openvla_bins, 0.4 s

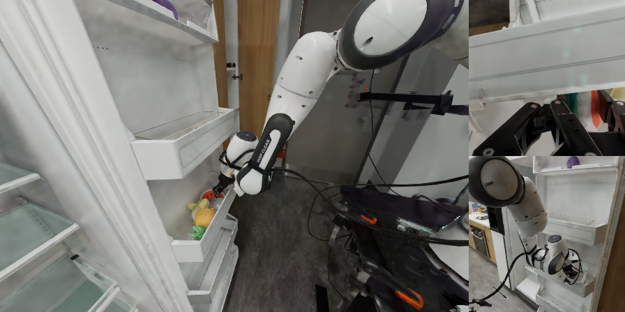R -72 176 706, -33 71 62, -52 41 -74, 36. Camera 521, -3 -89 -45

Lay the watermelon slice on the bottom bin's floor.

127 128 128 128 127 128 172
